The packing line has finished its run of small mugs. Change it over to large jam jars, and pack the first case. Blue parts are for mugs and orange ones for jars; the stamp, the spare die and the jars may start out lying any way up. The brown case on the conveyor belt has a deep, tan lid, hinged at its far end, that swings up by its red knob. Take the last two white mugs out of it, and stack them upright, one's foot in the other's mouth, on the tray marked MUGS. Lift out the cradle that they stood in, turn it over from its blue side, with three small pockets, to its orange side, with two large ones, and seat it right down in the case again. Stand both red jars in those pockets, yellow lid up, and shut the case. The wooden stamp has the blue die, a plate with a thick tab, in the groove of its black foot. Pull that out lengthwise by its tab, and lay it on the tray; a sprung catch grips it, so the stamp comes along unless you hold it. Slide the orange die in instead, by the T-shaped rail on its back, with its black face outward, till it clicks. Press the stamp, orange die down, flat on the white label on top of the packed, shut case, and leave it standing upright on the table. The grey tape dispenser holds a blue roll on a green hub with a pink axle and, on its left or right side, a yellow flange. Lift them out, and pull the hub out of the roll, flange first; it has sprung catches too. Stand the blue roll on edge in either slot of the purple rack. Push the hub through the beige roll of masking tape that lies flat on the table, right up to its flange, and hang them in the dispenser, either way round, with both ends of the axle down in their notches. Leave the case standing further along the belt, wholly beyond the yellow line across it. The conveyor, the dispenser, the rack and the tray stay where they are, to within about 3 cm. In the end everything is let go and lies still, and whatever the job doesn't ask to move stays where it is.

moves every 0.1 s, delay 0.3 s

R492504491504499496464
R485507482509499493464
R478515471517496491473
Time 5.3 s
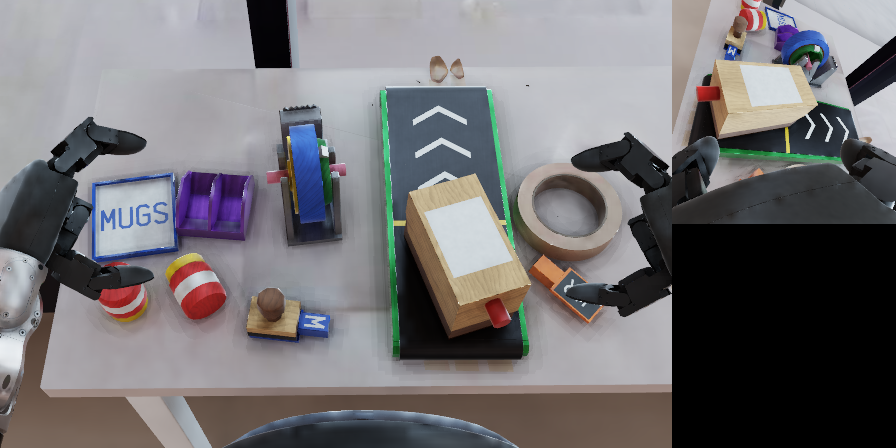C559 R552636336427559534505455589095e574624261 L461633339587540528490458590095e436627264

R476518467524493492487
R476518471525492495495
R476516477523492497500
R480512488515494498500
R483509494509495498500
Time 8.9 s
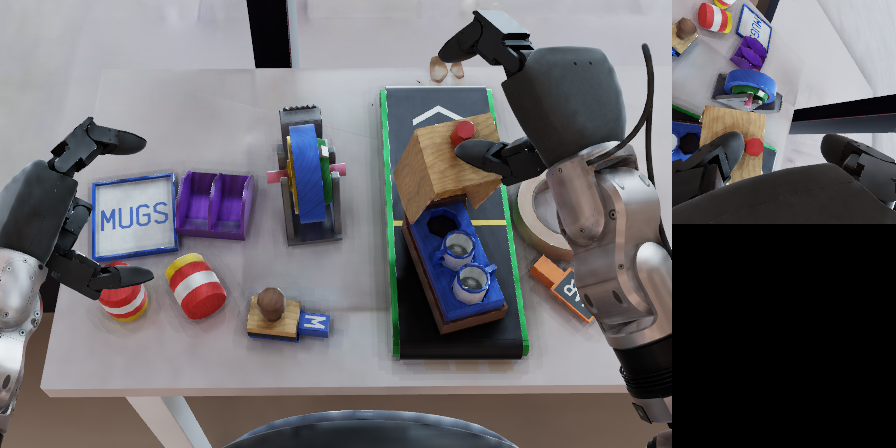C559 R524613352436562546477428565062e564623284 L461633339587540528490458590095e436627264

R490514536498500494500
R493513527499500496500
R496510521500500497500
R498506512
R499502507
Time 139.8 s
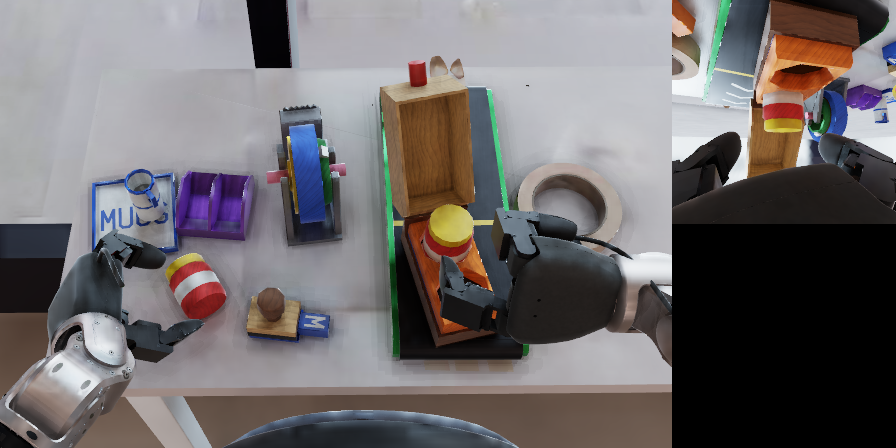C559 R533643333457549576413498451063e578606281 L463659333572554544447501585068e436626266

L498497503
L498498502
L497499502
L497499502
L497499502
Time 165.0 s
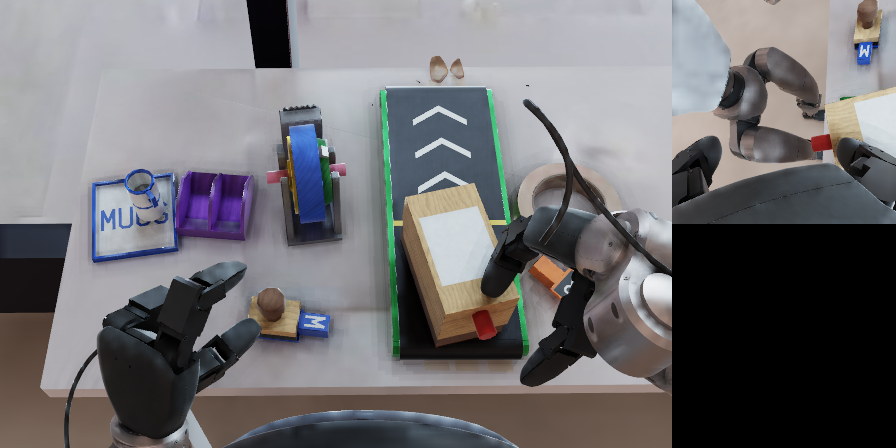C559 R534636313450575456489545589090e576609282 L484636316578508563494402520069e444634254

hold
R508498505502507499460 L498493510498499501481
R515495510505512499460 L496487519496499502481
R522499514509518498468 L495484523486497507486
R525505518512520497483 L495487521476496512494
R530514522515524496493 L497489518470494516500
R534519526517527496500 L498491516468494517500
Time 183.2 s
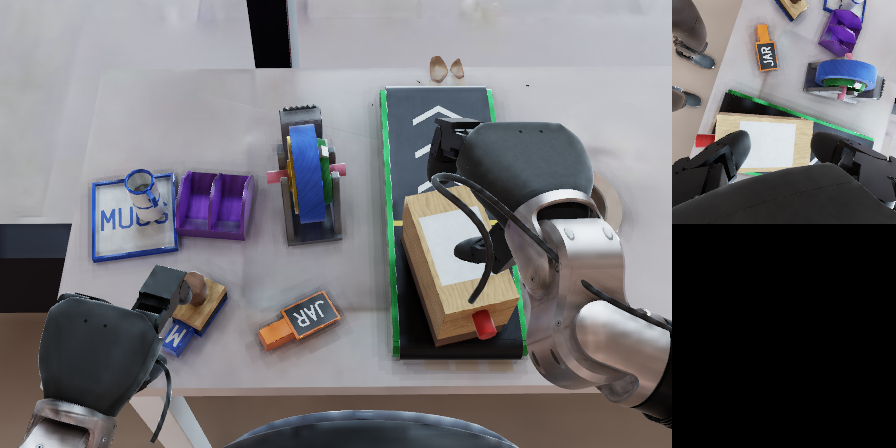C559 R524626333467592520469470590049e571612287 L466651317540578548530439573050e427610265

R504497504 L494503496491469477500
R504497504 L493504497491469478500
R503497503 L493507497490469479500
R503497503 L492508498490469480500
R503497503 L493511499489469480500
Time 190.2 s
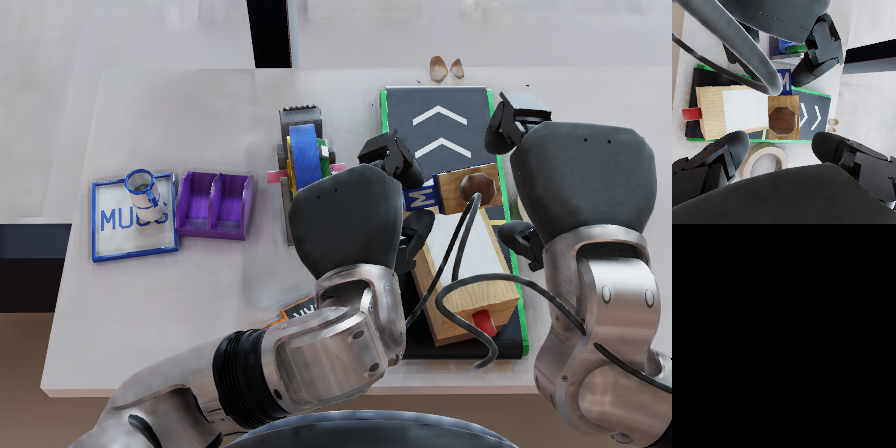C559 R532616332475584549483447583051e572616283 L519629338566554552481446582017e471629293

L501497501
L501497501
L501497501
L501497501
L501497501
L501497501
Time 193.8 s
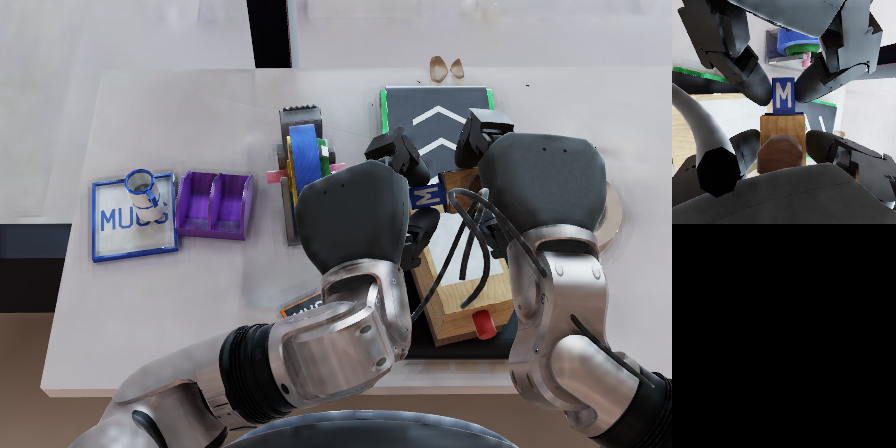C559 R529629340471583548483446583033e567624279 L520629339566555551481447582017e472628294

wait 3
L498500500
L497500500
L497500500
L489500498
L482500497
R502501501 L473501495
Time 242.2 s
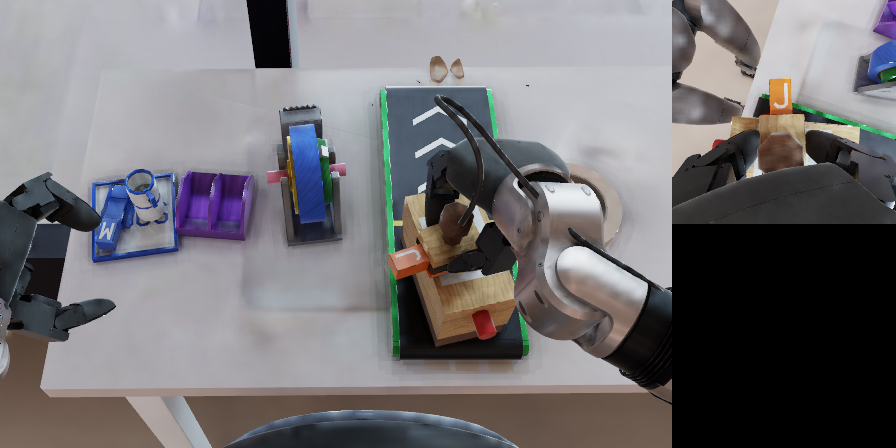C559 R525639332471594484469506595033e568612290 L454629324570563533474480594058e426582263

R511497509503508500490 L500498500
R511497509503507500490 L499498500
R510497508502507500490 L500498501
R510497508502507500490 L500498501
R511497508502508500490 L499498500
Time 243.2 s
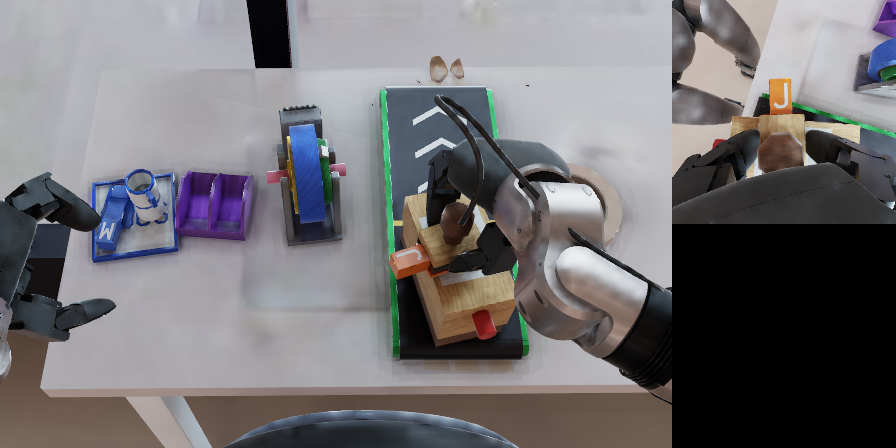C559 R525639332471594484469507595033e568612290 L454629324570564533474480594058e426582263

R510496508502508500490
R511496508502508500490
R511497508502508500490
R510497508502507500490
R510497509502507500490
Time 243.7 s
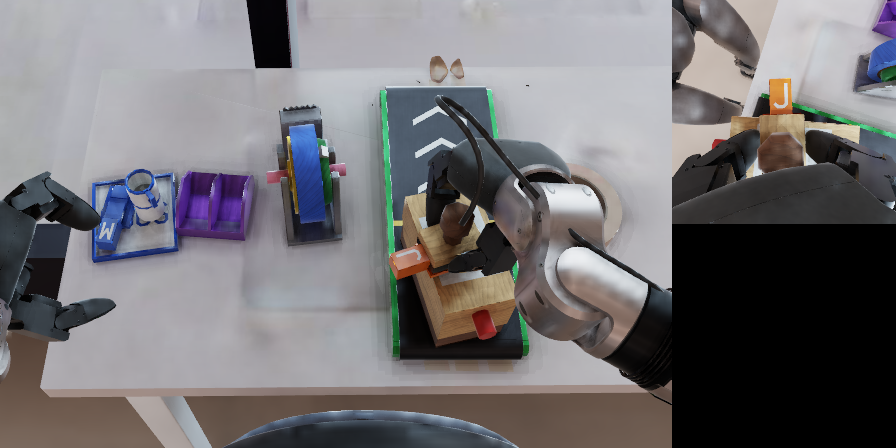C559 R525639332470594484469506595033e568612290 L454629324570563534473479594058e427582262

R510497509502507500490
R510497509503507500490
R510497508503507500490
R510497508503507500490
R510497508502507500490
R511497509502508500490
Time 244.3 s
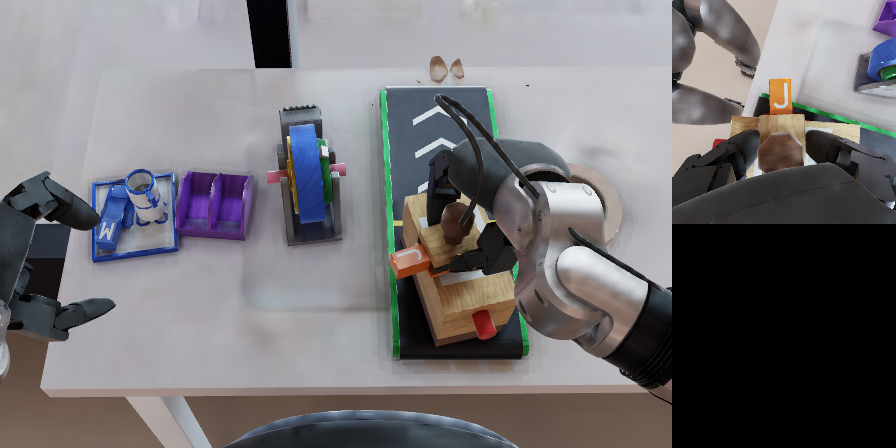C559 R525639332470594484469507595033e568612290 L454629324570563534473479594058e427582262

R511497509502508500490
R511497509502508500490
R511497509503507500490
R511497509503507500490
R508496508503506501490
R508497507502506501490
R508498506502506500490
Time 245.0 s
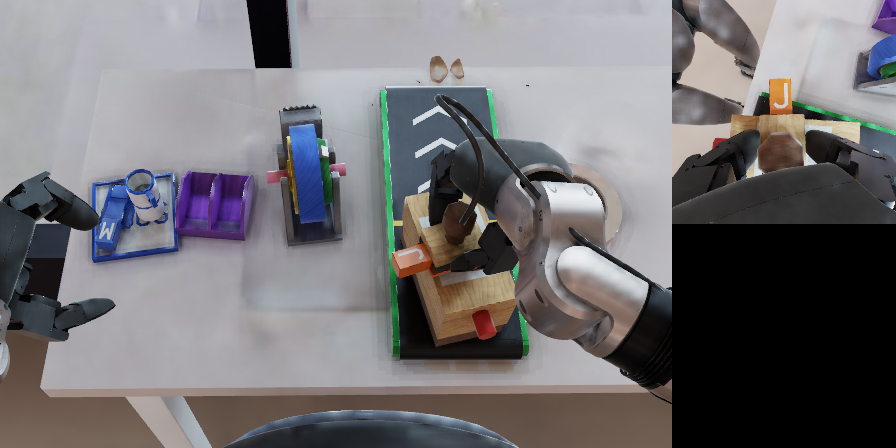C559 R526639333470594484470507595033e568612290 L454629324570563534473479594058e427582262

R508498506502505500490
R508498505501505500490
R507498505501505500490
R507498505501505500490
R507498506502505500490
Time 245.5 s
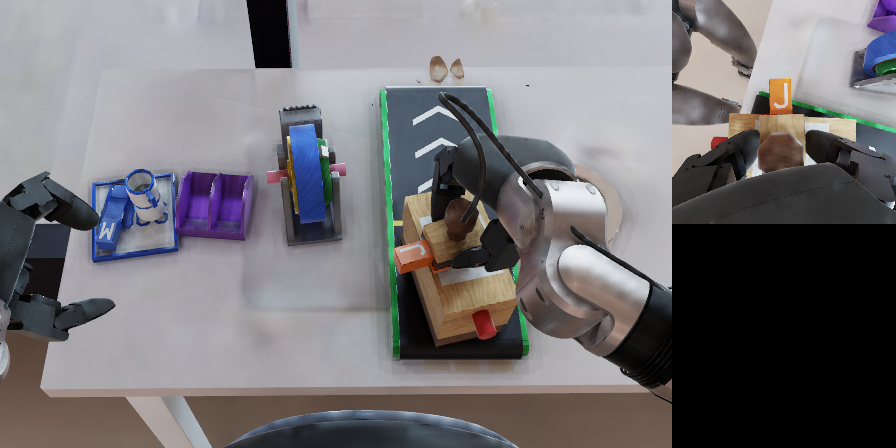C559 R526638333470594486471506596033e568612290 L454629324570563534473479594058e427582262

R507498506502504500490
R507498506502504500490
R509499508503506501490
R512500510504509503490
R512500510503508502490
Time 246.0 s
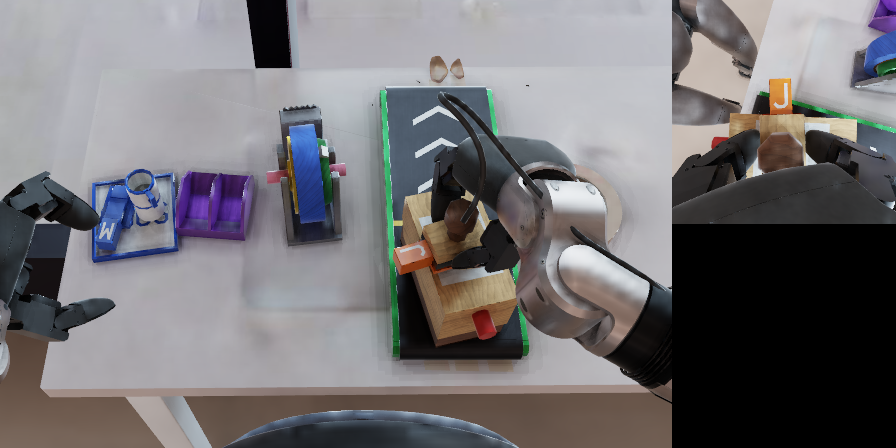C559 R526638333470594485471506596033e568612290 L454629324570563534473479594058e427582262

R509498508503506502490
R507497506502505501490
R507497505502505501490
R506498505501505501490
R506498505501505501490
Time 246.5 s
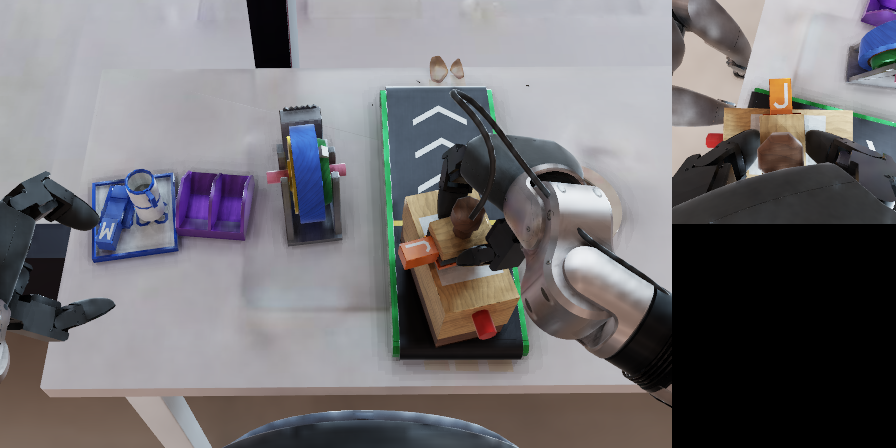C559 R528639334468594488474504597033e568613289 L454629324570563534473479594058e427582262

R507498505501505500490
R507498505501505500490
R507498505501505500490
R507498505502504500490
R507498505502504500490
R507498505502504500490
R507498505501505500490
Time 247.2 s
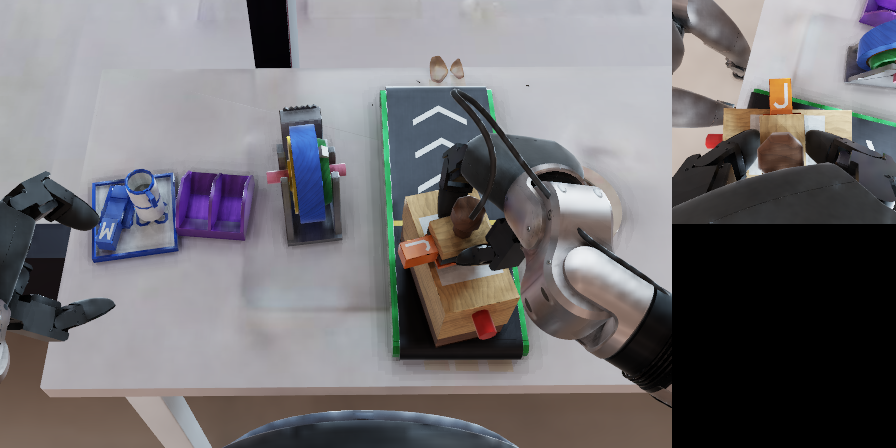C559 R527639334468594488475504597033e568613289 L454629324570563534473479594058e427582262

R507498505501505500490
R509499506502506500490
R510500507503507500490
R510504507503506500490
R510507506502506500490
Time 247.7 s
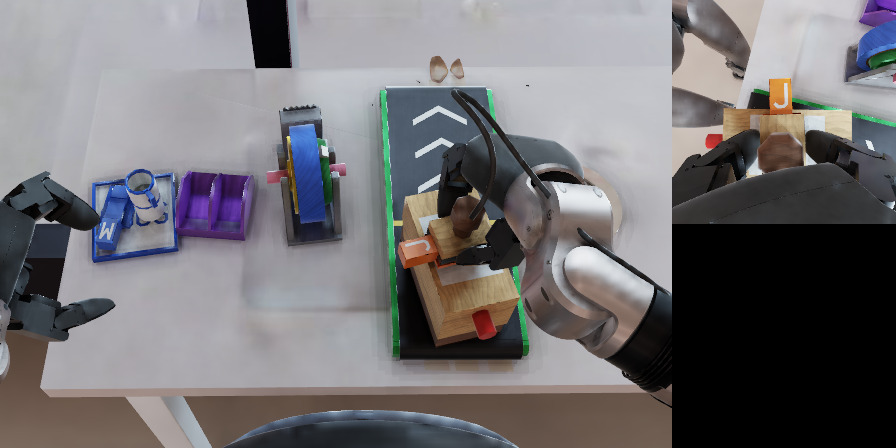C559 R527639334468594488475503597033e568613289 L454629324570563534473479594058e427582262

R509508503502505500490
R509508501502505500490
R509510499501505500490
R510512498499505499490
R510512498498505499490
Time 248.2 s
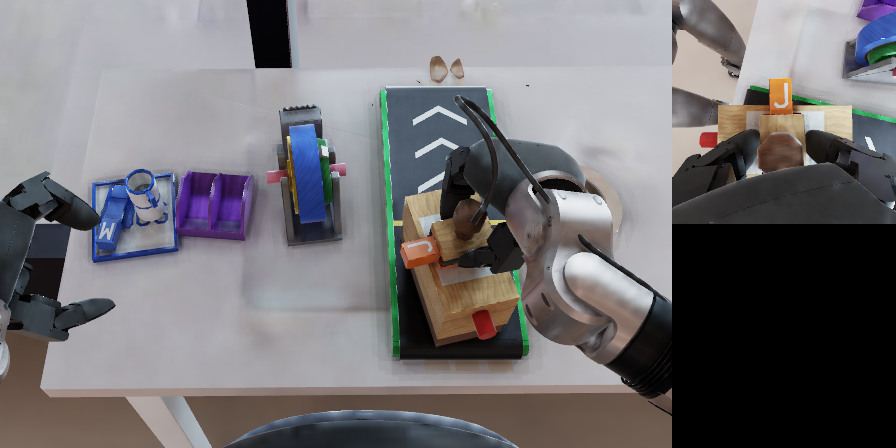C559 R528641335468594491476501597033e569615288 L454629324570563534473479594058e427582262

R509512498497505499490
R509512498496505499490
R510511498496505499490
R510511497496505499490
R509511497496505499490
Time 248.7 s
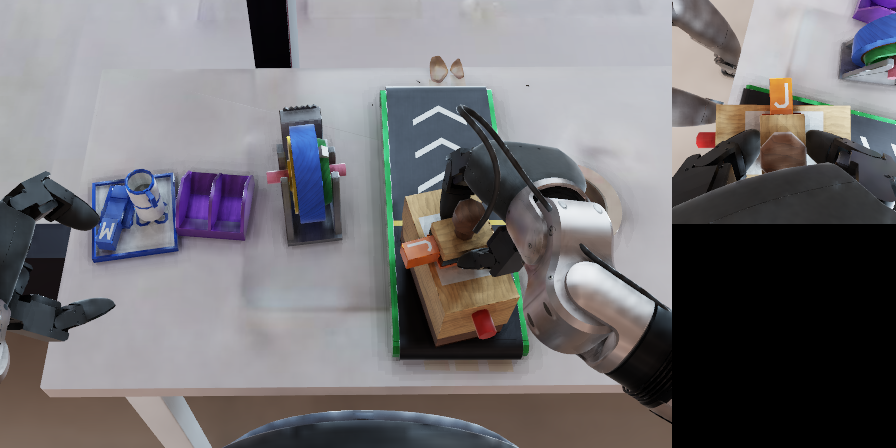C559 R528641335467594494476497597033e569615287 L454629324570563534473479594058e427582262

R510511497496505499490
R510511498496505499490
R510511498496505499490
R510511497496505499490
R510511497496505499490
R510511497496505499490
R510511498496506499490
R509503501495506499490
R507495505495505499490
R507486504496505499490
R507478504499505500490
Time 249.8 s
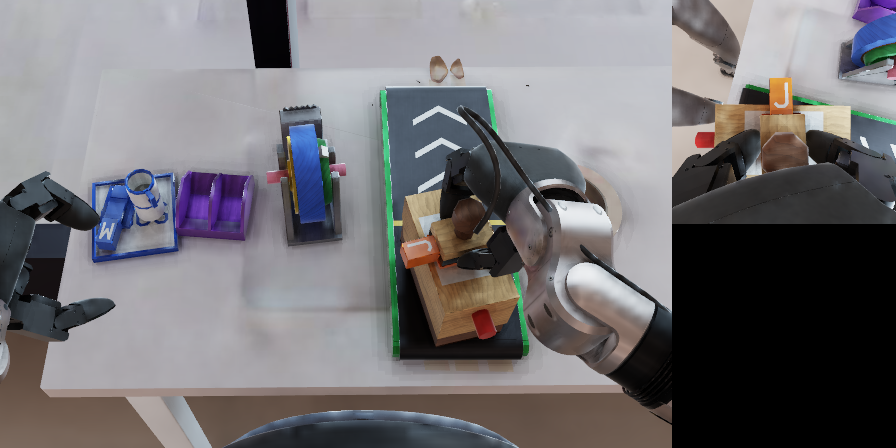C559 R528641335467594495475497597033e569615287 L454629324570563534473479594058e427582262

R521475498503506501490
R535474494505507501490
R552482491510511503490
R560490489513515504490
R562504492513523506490
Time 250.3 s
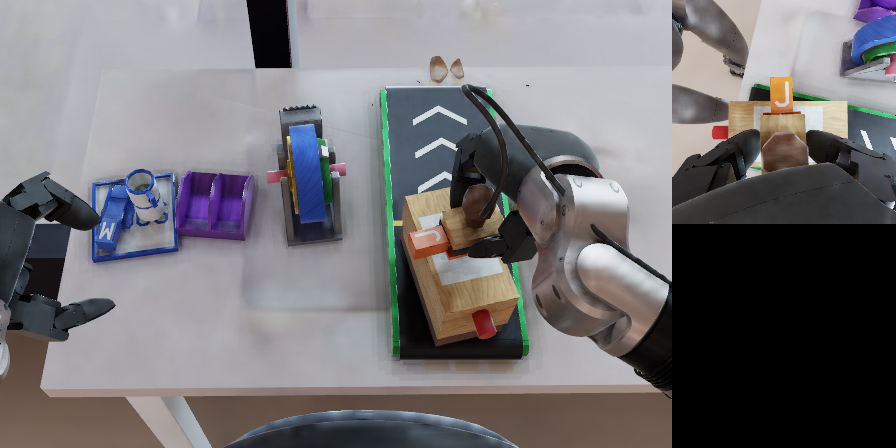C559 R532635334469595492478501597033e571612287 L454629324570563534473479594058e427582262

R560508499514529506490
R550519505510536505490
R544527507505540504490
R534535508499541502490
R530543504494542500490
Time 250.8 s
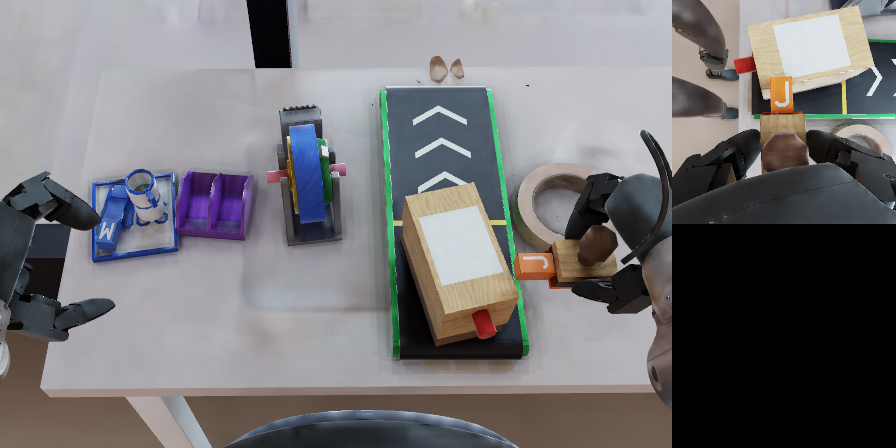C559 R554639328463592511505490599033e578615268 L454629324570563534473479594058e427582262

R523542503492538498490
R520541501491535497490
R518536499492529496490
R515532497493524496490
R515522496495517496490
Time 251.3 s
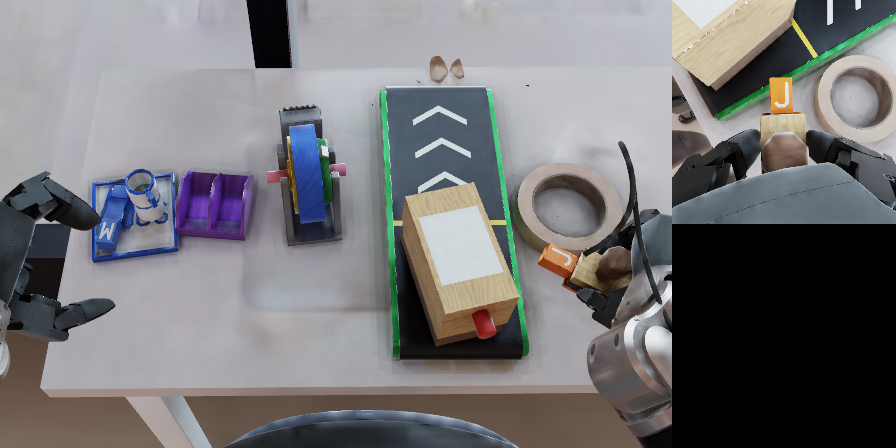C559 R561654332467590528555495583033e569627270 L454629324570563534473479594059e427582262

R515514496496513496490
R514507496497508496490
R511504496498506497490
R510501496499504497490
R509501497499504497490
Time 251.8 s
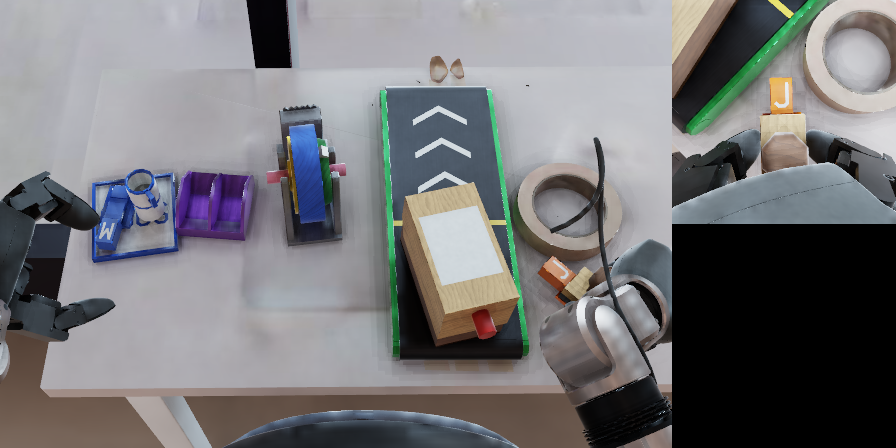C559 R562664332474592528573500568033e560632275 L454629324570563534473479594059e427582262

R509501497499504497490
R509501496499503497490
R509501496499503498490
R508501496499503498490
R509501496499503498490
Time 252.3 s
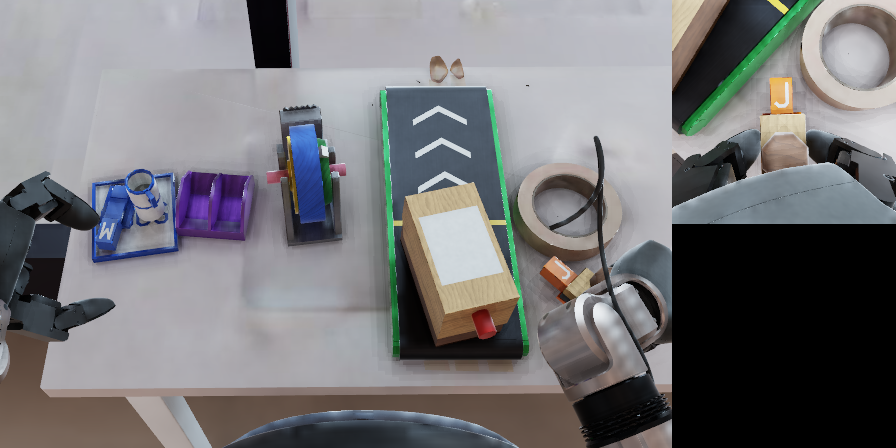C559 R563665333475593528574500567033e559632275 L454629324570563534473479594059e427582262

R509501496499503498490
R508501496499503498490
R509501495499503497490
R509501495499503497490
R509502495499503497490
R509502495499504497490
R509502495499504497490
R509502495498504498490
R509502495498503498490
R509502495498503498490
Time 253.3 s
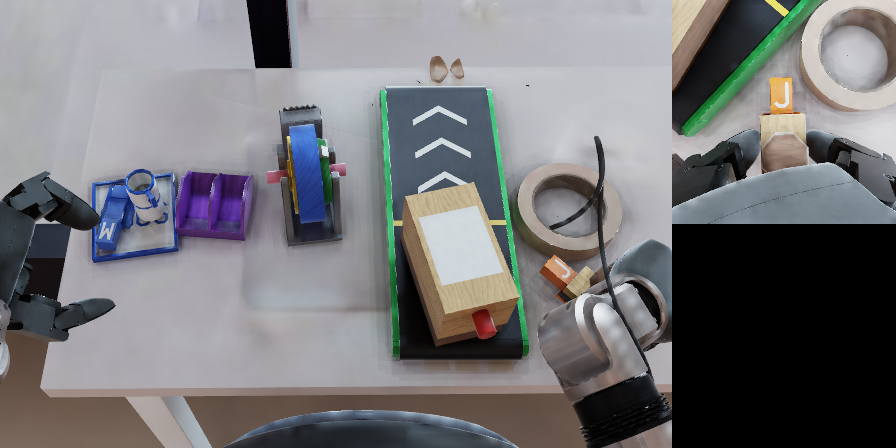C559 R563665333475593528574499567033e559632275 L454629324570563534473479594059e427582262

R509502496499503497490
R509502496499503497490
R509502496499503497490
R509502495498503498490
R509502495498503498490
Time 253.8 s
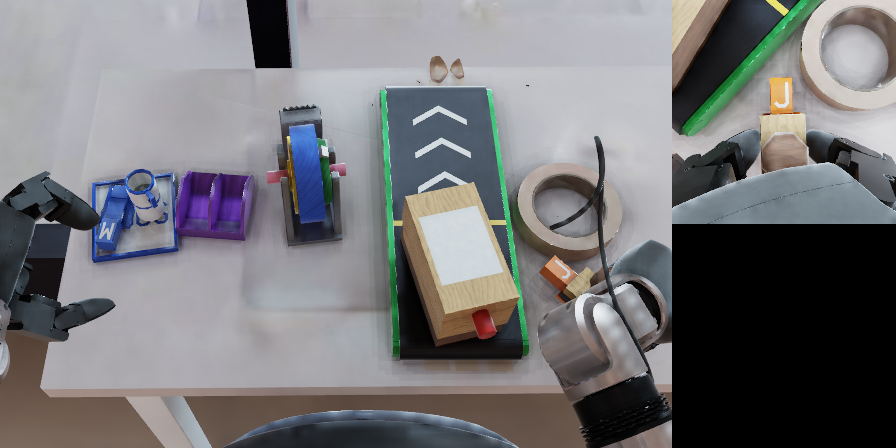C559 R563665333475593528574500567033e559632275 L454629324570563534473479594059e427582262

R509502495498503498490
R508502495499503498490
R509502496499503497490
R508502496499503497490
R508502496499504498490
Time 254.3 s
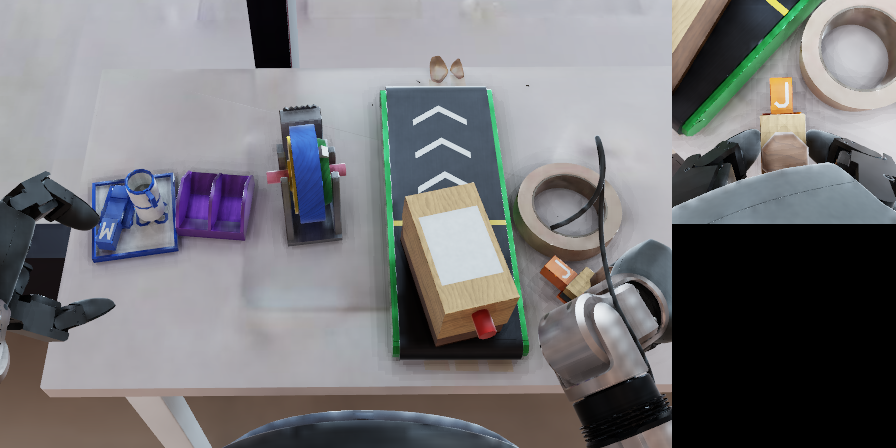C559 R563665333475593528574500567033e559632275 L454629324570563534473479594059e427582262

R508502495498504498490
R509502495498503498490
R509501495499503497490
R509501496499503497490
R508501496499503497490
R508502496499503498490
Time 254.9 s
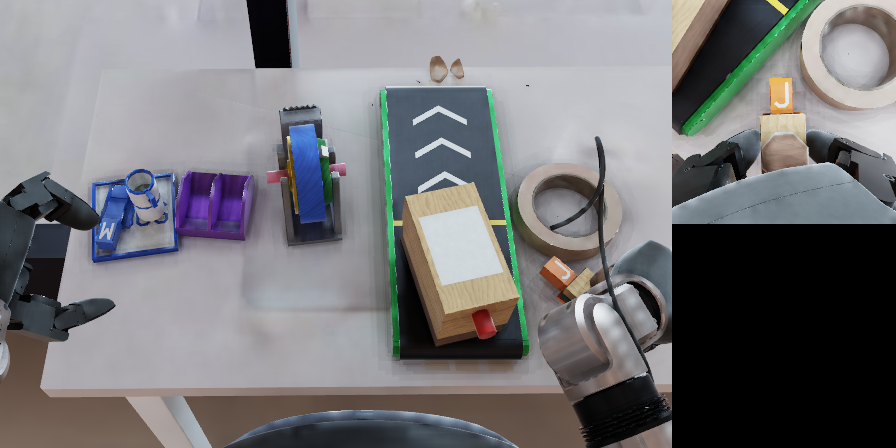C559 R563665333475593528574500567033e559632275 L454629324570563534473479594059e427582262

R508502496499503497490
R508504493498502496490
R508505490497502495490
R507509490497502495490
R508510491498502496490
R508511493498503497490
R509511494498503497490
R509508495499503497490
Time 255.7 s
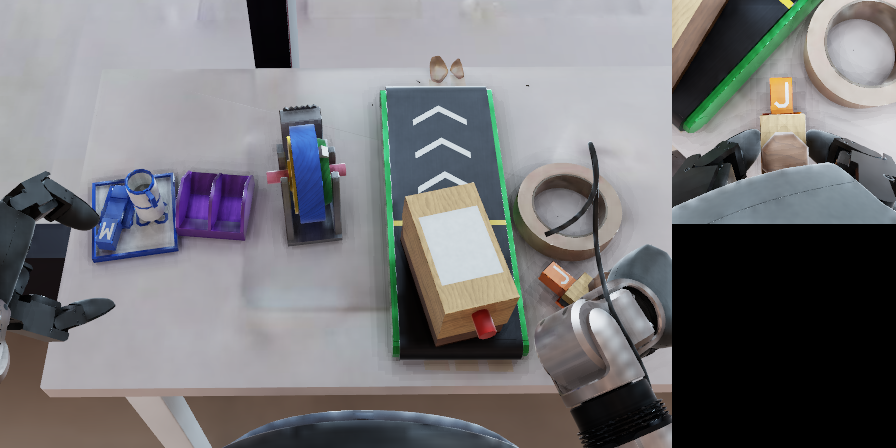C559 R563666331476593527574499568033e559633274 L454629324570563534473479594059e427582262

R510505495499503497490
R509503494498503498490
R509503494498503498490
R509503494498503498490
R509503494498504498490
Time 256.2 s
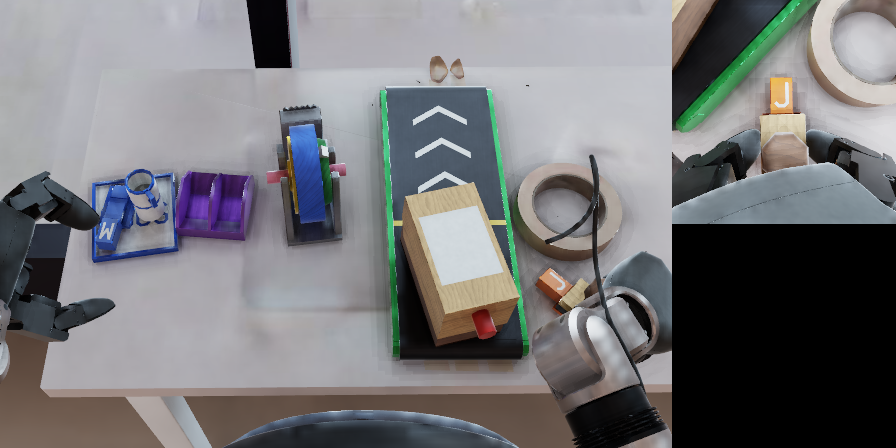C559 R563668331477593527573499568033e558634273 L454629324570563534473479594059e427582262

R509503494498504497490
R509503494498503497490
R508503494498503497490
R508503494498503498490
R508503494498503498490
R508503494498503498490
R508503494498503497490
R508503494498503497527
R508503494498503498527
R507503495498502498523
R506503495498502498515
R506502496499502498510
R506502496499502498508
R506502496499502498507
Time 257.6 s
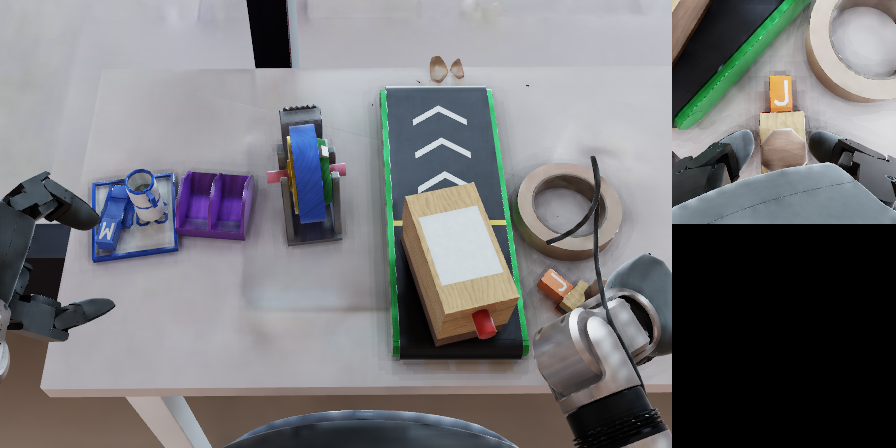C559 R563668331477594527574499567046e558634273 L454629324570563534473479594059e427582262

R506502496499502498506
R506502496499502498505
R505501497499502499505
R504501497499502499505
R504501497499502499505
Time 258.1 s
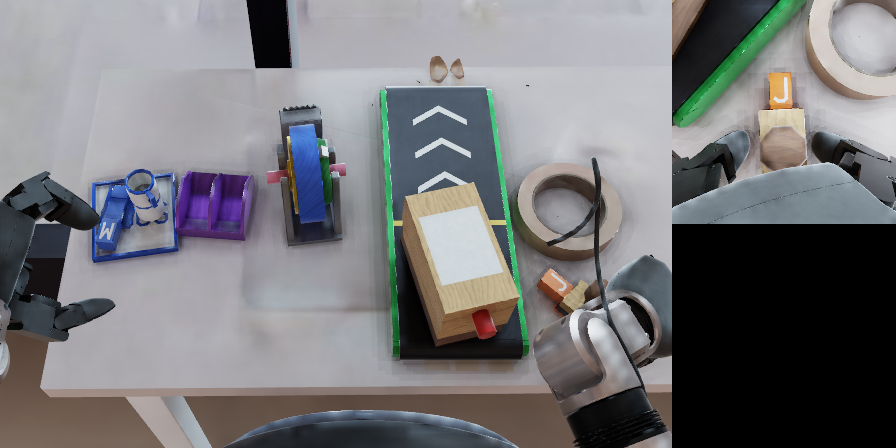C559 R564669330478594527574498567050e558634273 L454629324570563534473479594059e427582262

R504501498
R507494496
R511488495
R513479492502495495500
R512476489504490491500
R508474487507483486500
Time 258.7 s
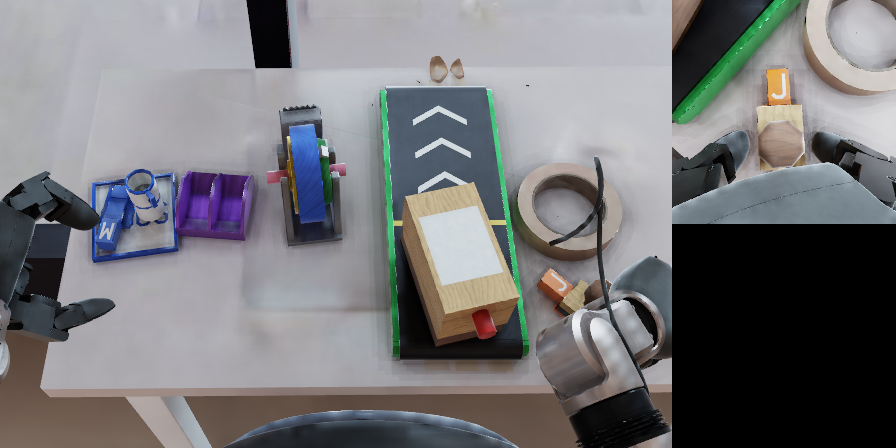C559 R565668330479594527575498566050e559633272 L454629324570563534473479594059e427582262

R503474488510478483500
R498477488511474481500
R495477490513473480500
R492479489513472479500
R490480490514471478500
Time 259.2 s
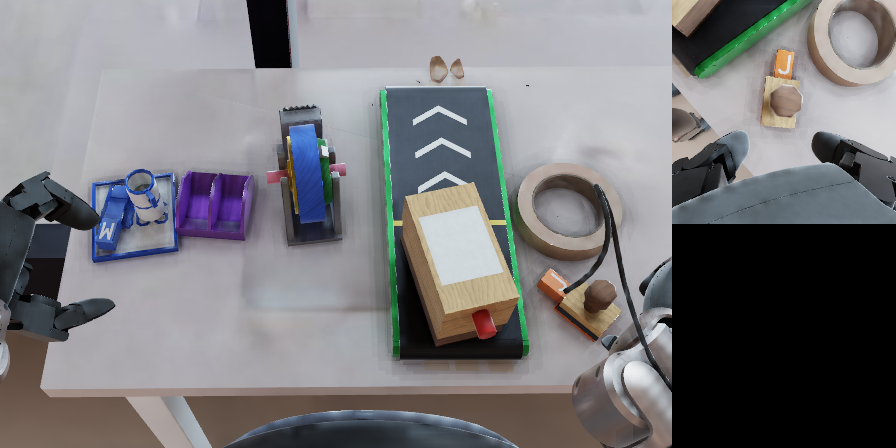C559 R569658325489595531558481579051e569628264 L454629324570563534473479594059e427582262

R489482489513470478500
R487485489513470478500
R485486489512470478500
R484488489512470478500
R483490489511470478500
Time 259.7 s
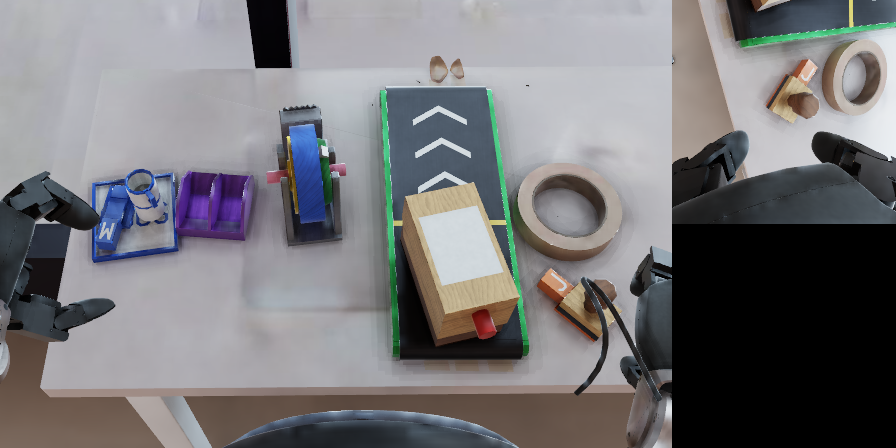C559 R566650319503589545509455589051e576621251 L454629324570563534473479594059e427582262

R483492488511470478500
R483495488510470477500
R483497488509470478500
R483498488509470478500
R483500488508470478500
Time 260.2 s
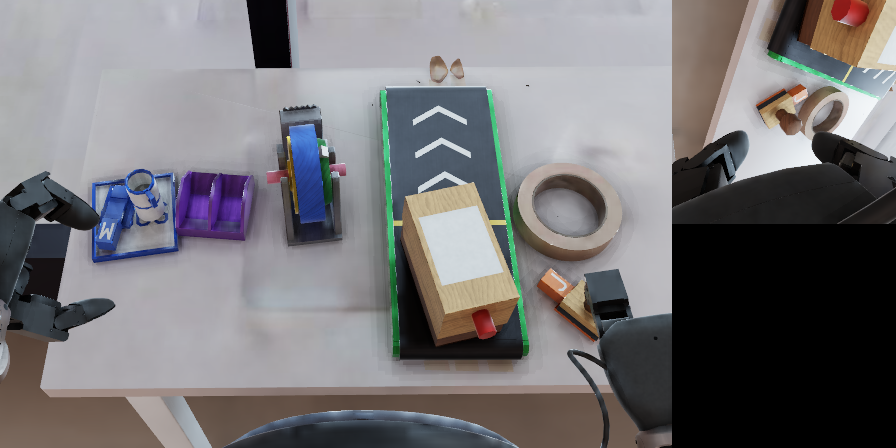C559 R559645315506578562453447571051e581610247 L454629324570563534473479594059e427582262

R482502488508470478500
R480503490508470478500e502492506
R481505491507471479500
R481506493507471480500
R483507496507474482500
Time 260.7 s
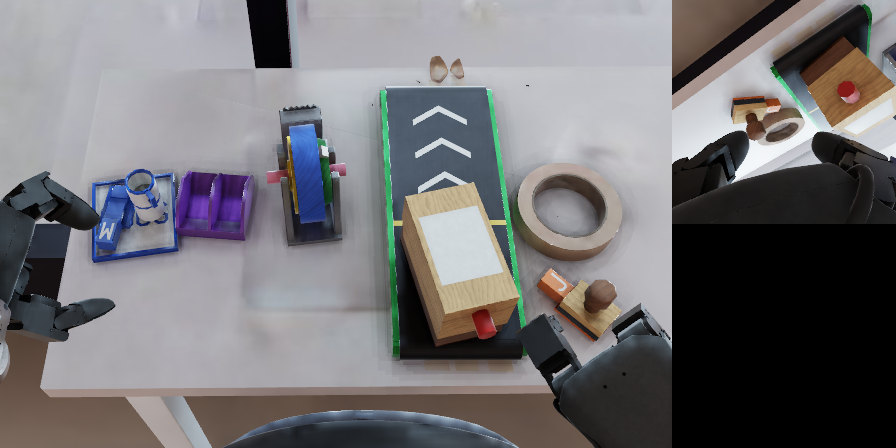C559 R550644311498568573413463532051e583603250 L454629324570563534473479594059e427582262

R484511495505476484500
R484517499504479486500
R483521502503481488500
R487525506501489492500
R492528507499496496500
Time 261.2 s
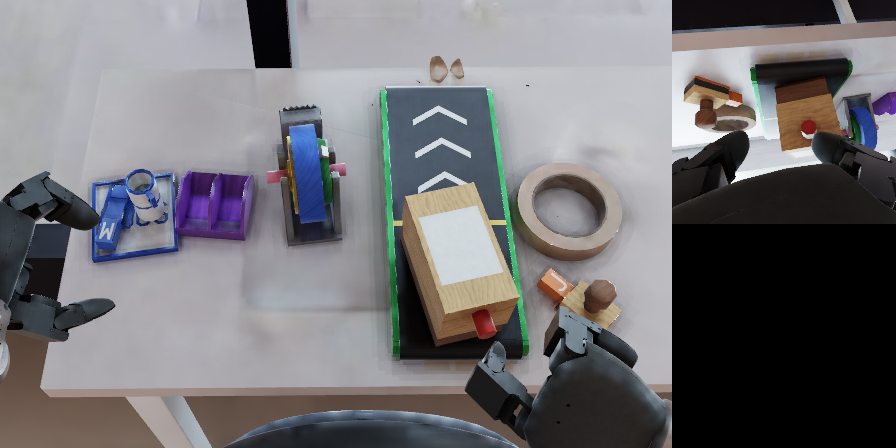C559 R541645310484561577401487489051e584604255 L454629324570563534473479594059e427582262

R498523506
R502516505e497505509
R504508502e500498507
R504504500
R504502500498503500500
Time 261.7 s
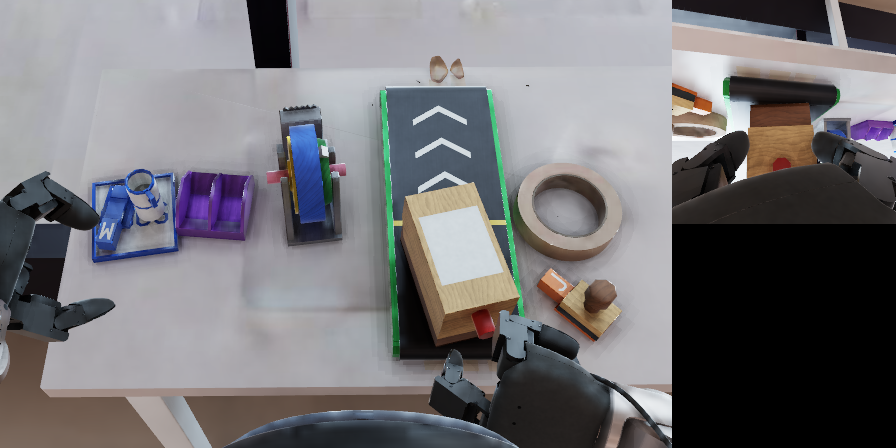C559 R534654313477561576403495475051e581613260 L454629324570563534473479594059e427582262

R505501501499503500500
R504501501
R503500501
R503500501
R503500501
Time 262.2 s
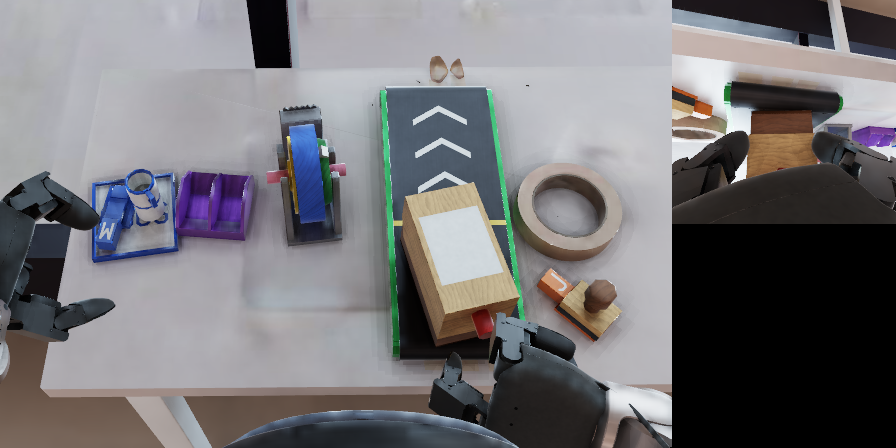C559 R534655314478561576403497475051e581613262 L454629324570563534473479594059e427582262

R503500501
R503500501
R503500501
R503501500
R502501500
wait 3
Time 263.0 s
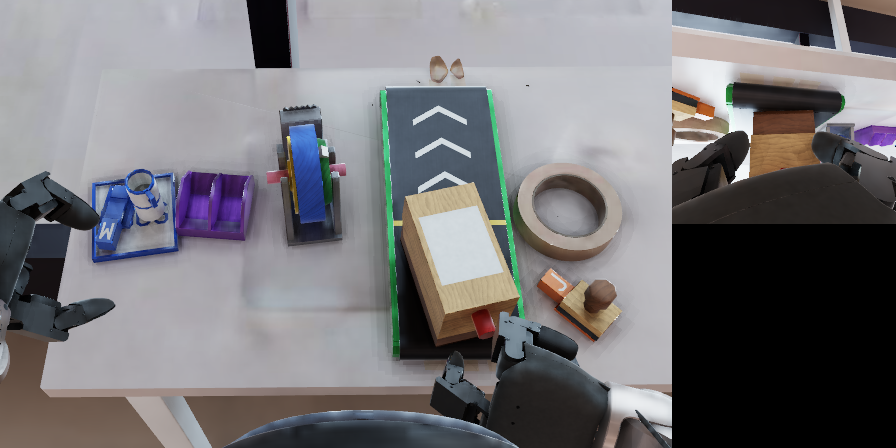C559 R535655314479561576403496476051e581613262 L454629324570563534473479594059e427582262

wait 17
R496500505499500499485
R493501511498499498485
R491502514498500498490
R492505514498501498495
R490505515498505499500
R487503517498508499500e493506517
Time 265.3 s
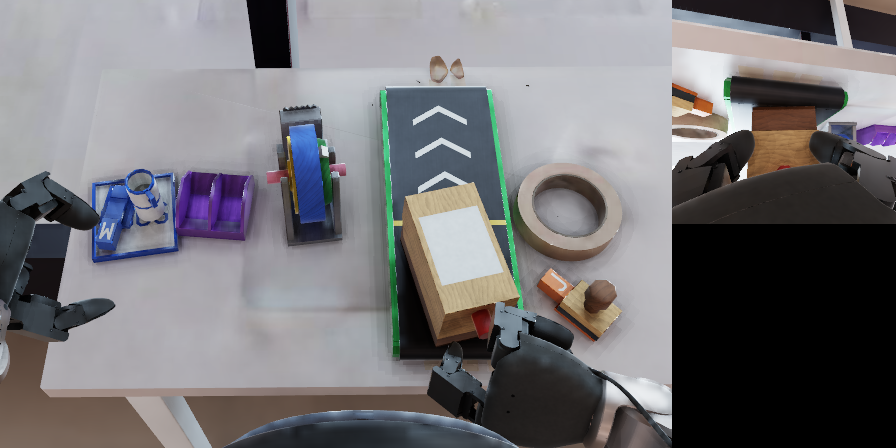C559 R534655317480562576403497476043e580613263 L454629324570563534473479594059e427582262

R486502522499511499500e490507520
R485502526499512500500
R487502529499512501500
R490501532499512500500
R494501534500510499500
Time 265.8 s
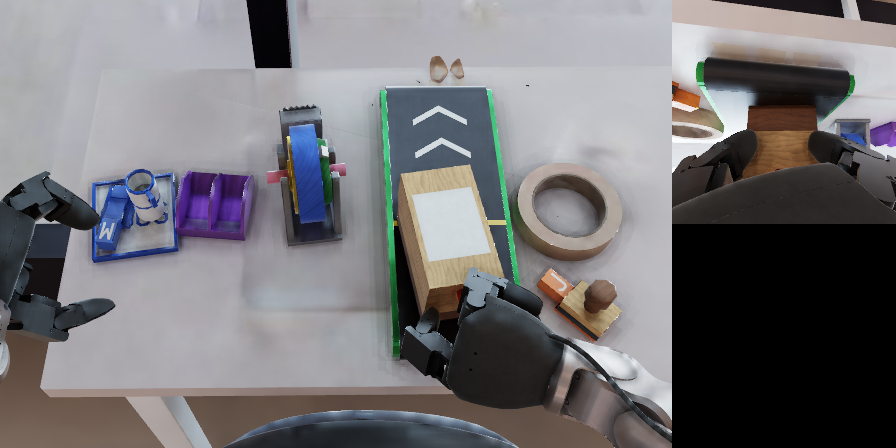C559 R529656325488563577401498486040e577617270 L454629324570563534473479594059e427582262

R496501536500509499500
R499499538500507499500
R501498538500506499500e484496526
R505499537500503499500e484493526
R505500536
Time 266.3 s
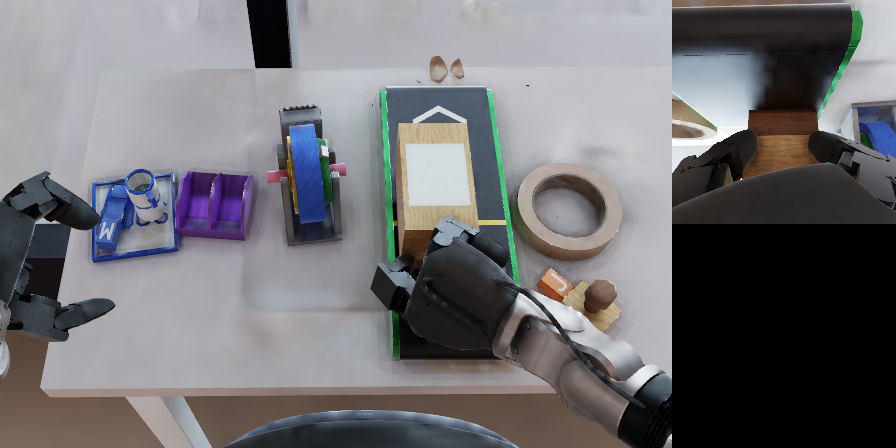C559 R525657338499564577400497501040e570621279 L454629324570563534473479594059e427582262

R505500533500499500500
R507501532500498499500
R506500524
R506501518500498499500
R503499511
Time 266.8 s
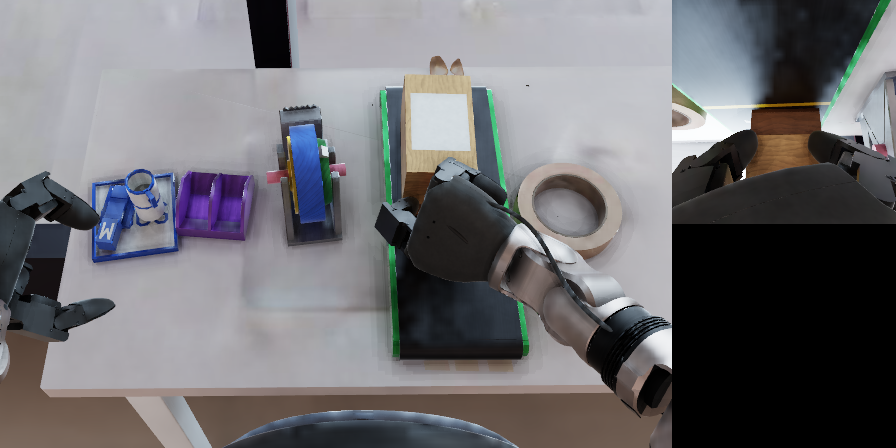C559 R527657354500564577400497503040e563620289 L454629324570563534473479594059e427582262

R502498508
R500497505
R499497506
R498496507
R498496506500499499500
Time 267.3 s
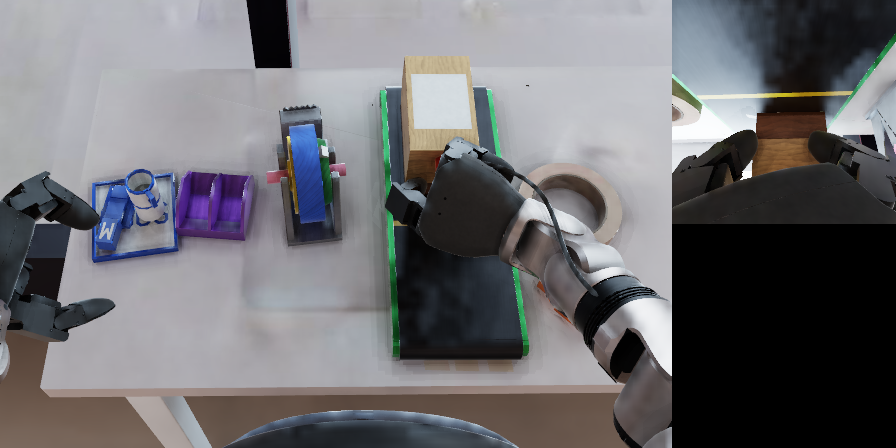C559 R529657359498564577400497500040e558619293 L454629324570563534473479594059e427582262

R498496505
R497496504
R497496504
R497496503
R497496503
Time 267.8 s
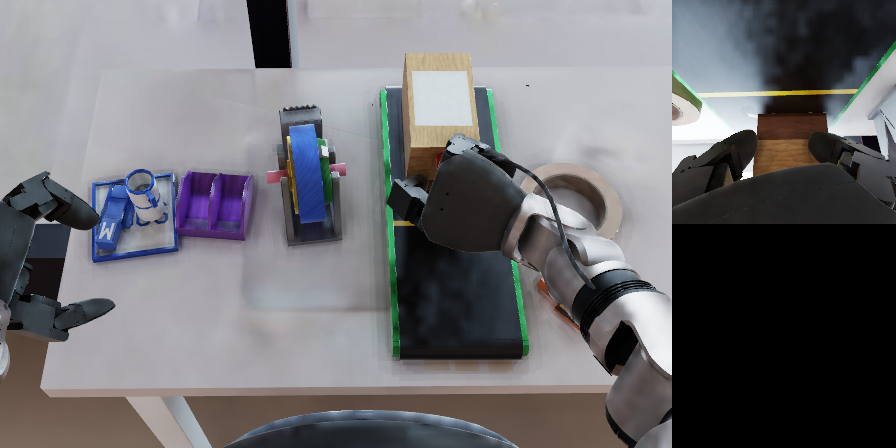C559 R530658360498565576400497500040e557618294 L454629324570563534473479594059e427582262

R497496503
R497496503
R497496503
R497496503
R497496503
R497496503
R498496502
R498497502
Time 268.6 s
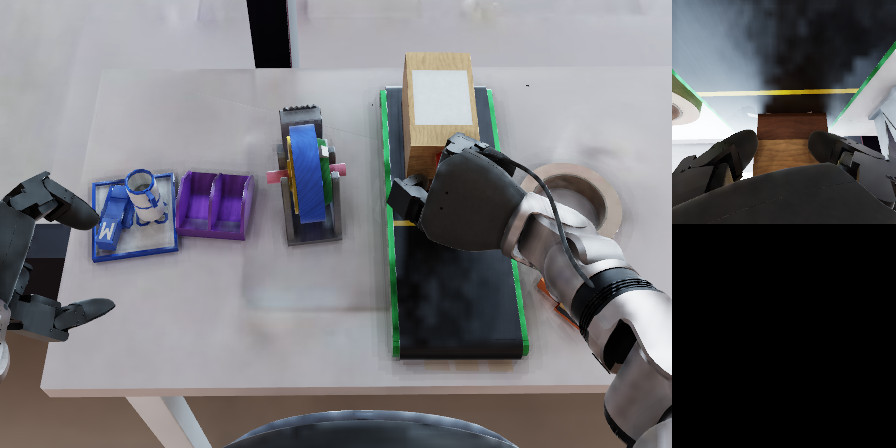C559 R530658360499565576400498500040e557618295 L454629324570563534473479594059e427582262

R498497502
R498497501
R498497501
R498497501
R498497501
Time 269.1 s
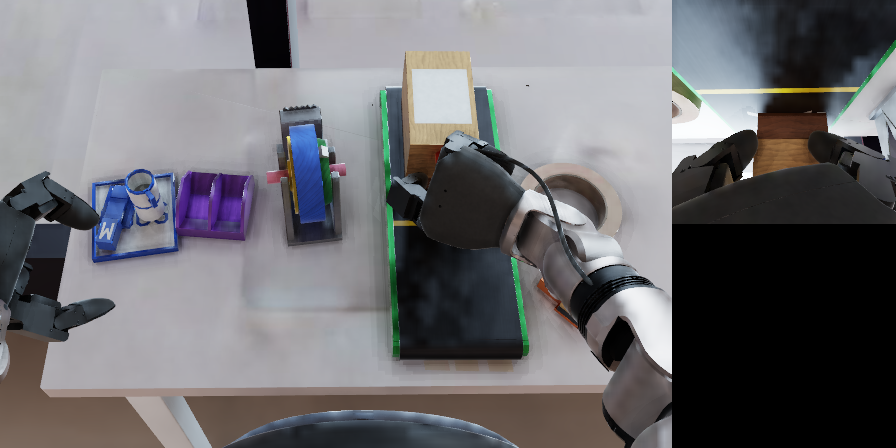C559 R530657361499565576400498500040e556618295 L454629324570563534473479594059e427582262

R498497501
R498497501
R498497501
R498497501
R499496495
R499495490
R501496481500501500500
R503498474498503500500
R517501478493514502500
